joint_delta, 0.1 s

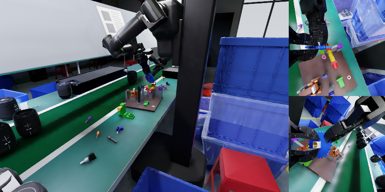R joints 41 -19 -13 -127 -7 41 76, 155 -143 187, 9 89 -45, 67 -39 -63, 27. L joints 124 164 93 -105 -25 -22 -80, 177 -114 224, -29 -20 -93, 26 92 -28, 9. Camera -341 1039 533, 40 -83 -38, -90 -43 0

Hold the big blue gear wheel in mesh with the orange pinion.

R500500500500500500500473 L500500500500500500500491
